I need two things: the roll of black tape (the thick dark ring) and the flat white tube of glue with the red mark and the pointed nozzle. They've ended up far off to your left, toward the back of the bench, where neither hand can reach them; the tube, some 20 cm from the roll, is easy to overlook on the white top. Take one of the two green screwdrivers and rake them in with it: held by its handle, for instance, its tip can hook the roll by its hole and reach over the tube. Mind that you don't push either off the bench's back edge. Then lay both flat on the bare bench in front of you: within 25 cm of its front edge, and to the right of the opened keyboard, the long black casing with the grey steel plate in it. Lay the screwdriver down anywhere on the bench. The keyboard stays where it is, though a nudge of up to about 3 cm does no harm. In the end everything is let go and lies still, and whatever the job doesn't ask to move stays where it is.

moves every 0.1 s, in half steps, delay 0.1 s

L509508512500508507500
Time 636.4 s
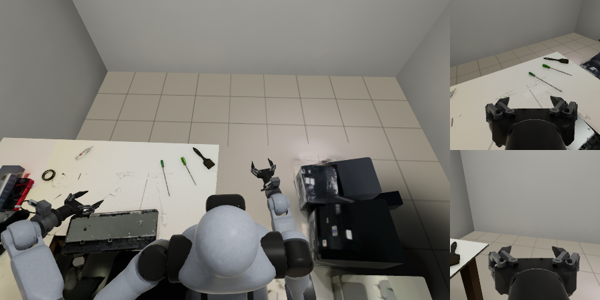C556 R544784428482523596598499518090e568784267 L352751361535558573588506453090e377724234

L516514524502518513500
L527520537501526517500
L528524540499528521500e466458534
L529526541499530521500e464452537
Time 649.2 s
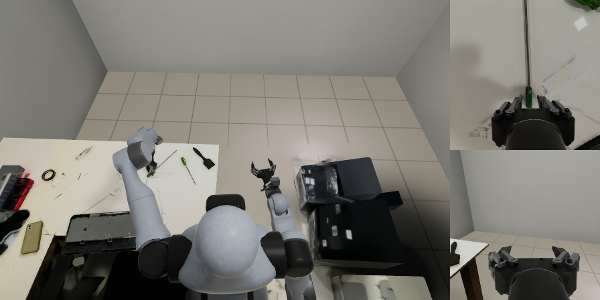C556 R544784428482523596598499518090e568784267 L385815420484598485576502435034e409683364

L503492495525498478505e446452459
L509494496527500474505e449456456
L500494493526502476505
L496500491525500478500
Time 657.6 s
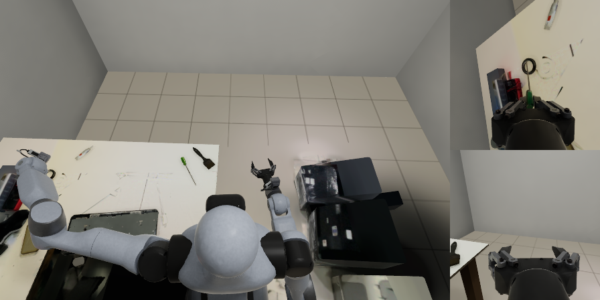C556 R544784428482523596598499518090e568784267 L258770390444578526575562477015e360688306

L487498502497496505490
L487498502497496505490
L487496502497496505490
L491498499
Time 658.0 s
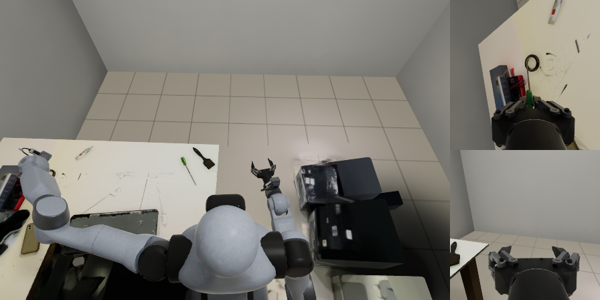C556 R544784428482523596598499518090e568784267 L256770390440577522573564477015e361688309

L495498501
hold
L501496503
L502498504
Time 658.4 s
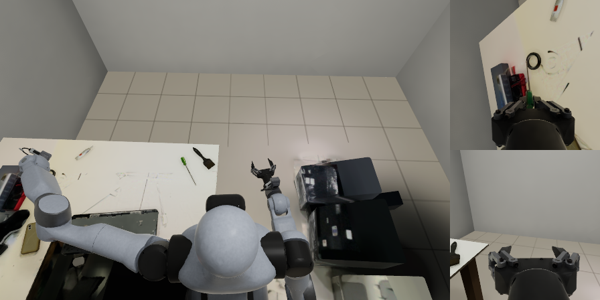C556 R544784428482523596598499518090e568784267 L255770389439576521573565478015e361688311

hold
hold
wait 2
L505522499
L508544498
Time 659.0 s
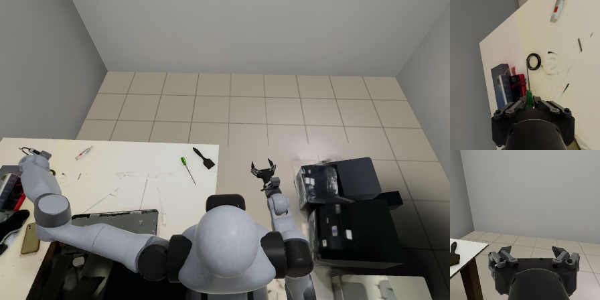C556 R544784428482523596598499518090e568784267 L255771390439576522573565478015e361688311

L510552494
L508544495
L512522495
L515506495498500496490
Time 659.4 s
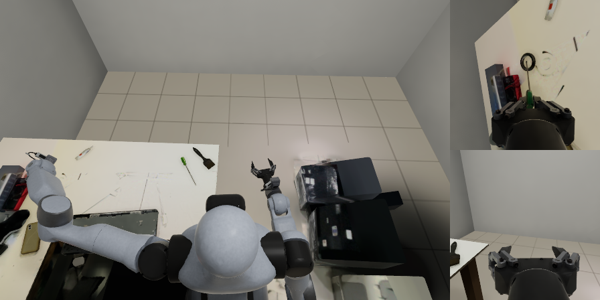C556 R544784428482523596598499518090e568784267 L257779389439576522573565478015e361690311

L526494495499500490490
L535488493500500488490
L549486487501498482490
L561486487500498477490
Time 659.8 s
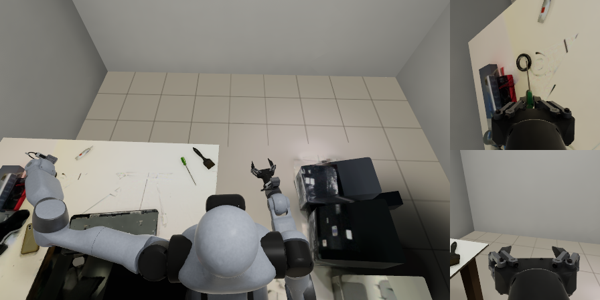C556 R544784428482523596598499518090e568784267 L263778387445581521578559478015e360689306

L565484488501498475490e496480467
L566484486501498475490
L567486481501498475490
L567486481501498475490
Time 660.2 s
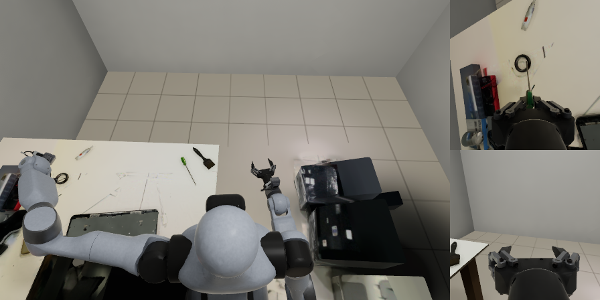C556 R544784428482523596598499518090e568784267 L277775384460590520588544479015e359686299

L567488484499498474490
L567490484500498472490e500494481
L567492481500498472490
L564496478499496474490
